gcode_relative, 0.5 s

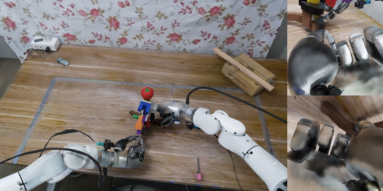R 534 -50 34, -20 68 -70, -96 -28 0, 12, tips 34 -148 240, 32 -169 241, 29 -143 144, 51 -138 138, 63 -148 117. L 440 1 55, 88 -48 -4, -45 -79 -42, 0, tips -35 164 222, -36 171 222, -14 157 133, 6 159 130, 23 168 117. Camera 36 -36 891, 60 4 -80, 6 -100 0

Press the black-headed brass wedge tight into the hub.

T1 G91 G1 X0.5 Y1.8 Z1.7 A0.1 B-0.1 C0.0 S0.0
T2 G91 G1 X15.1 Y-3.2 Z0.6 A-0.2 B0.3 C-0.3 S0.0
